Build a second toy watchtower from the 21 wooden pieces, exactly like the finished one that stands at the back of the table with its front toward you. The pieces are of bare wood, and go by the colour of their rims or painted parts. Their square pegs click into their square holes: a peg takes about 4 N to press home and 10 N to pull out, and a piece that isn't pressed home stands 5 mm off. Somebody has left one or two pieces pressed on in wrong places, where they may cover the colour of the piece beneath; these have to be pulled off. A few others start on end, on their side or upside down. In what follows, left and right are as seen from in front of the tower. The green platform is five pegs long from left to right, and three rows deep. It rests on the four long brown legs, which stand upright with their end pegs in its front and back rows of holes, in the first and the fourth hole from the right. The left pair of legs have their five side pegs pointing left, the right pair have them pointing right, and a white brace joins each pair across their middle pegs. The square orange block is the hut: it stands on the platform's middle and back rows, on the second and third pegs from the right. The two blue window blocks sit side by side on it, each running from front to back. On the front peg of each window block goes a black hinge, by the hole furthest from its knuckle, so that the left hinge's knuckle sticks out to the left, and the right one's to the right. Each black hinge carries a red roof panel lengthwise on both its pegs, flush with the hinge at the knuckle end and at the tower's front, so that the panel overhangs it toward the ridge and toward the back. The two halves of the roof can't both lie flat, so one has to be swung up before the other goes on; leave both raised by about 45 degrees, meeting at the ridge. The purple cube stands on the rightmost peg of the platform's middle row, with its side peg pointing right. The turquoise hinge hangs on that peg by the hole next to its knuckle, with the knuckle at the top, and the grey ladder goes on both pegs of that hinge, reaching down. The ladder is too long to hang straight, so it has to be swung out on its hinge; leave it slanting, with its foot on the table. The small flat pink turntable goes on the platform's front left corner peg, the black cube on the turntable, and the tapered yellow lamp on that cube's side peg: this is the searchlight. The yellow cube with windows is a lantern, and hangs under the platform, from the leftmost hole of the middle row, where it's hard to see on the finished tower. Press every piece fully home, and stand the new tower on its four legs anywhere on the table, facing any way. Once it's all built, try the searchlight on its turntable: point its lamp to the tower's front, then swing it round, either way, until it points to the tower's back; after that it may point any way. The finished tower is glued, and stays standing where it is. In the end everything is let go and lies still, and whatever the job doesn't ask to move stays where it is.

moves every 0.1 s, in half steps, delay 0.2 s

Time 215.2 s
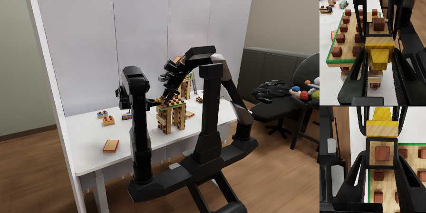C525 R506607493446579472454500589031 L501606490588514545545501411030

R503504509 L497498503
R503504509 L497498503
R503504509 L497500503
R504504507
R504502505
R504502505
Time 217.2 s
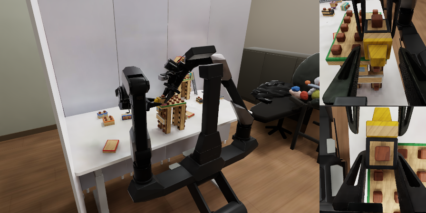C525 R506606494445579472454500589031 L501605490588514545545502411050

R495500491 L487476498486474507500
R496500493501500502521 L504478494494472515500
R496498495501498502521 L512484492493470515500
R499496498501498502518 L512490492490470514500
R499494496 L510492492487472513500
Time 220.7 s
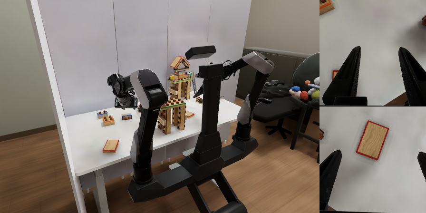C525 R561617550440570538546493588094 L462612483502571571600499498050

R541520545502522506500
R554530553502528506500
R537520534501518504500
R537522534501518502500
R541524545501522504500
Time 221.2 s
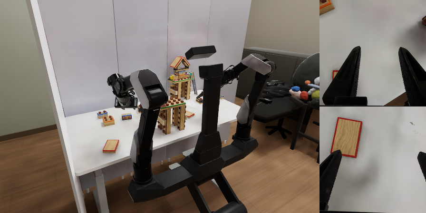C525 R571623560445568549562493579094 L462612483502571571600499498050

R552532554501528504500
R536526536499518503500
R535526535498518501500
R543528545499522503500
R552536552499528504500
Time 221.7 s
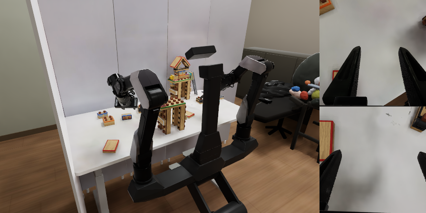C525 R580627569452565559574494567094 L462612483502571571600499498050

R537530534499518503500
R537532534498518501500
R543532545499522503500
R552538552499526503500
R536532532496518501500
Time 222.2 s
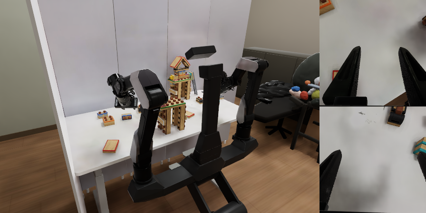C525 R589632579460562567584495554094 L462612483502571571600499498050

R538534531496518501500
R544534542499522504500
R550538548499526504500
R538536531496518501500
R530532526496514501500
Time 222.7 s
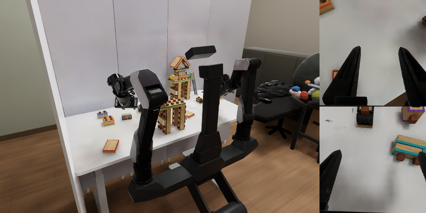C525 R598638589471560574592498538094 L462612483502571571600499498050

R527524524498514501500
R525522525498512501500
R520520521499510503500
R517516519501508502500
R513514514500506500500
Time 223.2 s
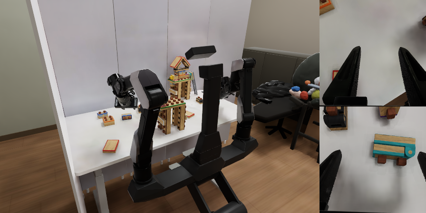C525 R605643595479561577596499527094 L462612483502571571600499498050

R512512511498506501500
R510510511499506503500
R511506513
R511508513501506502500
R508506510
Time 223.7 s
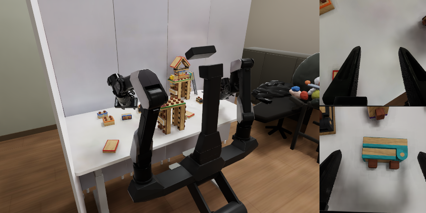C525 R608646597483561578598500522094 L462612483502571571600499498050

R502504506
hold
hold
hold
hold
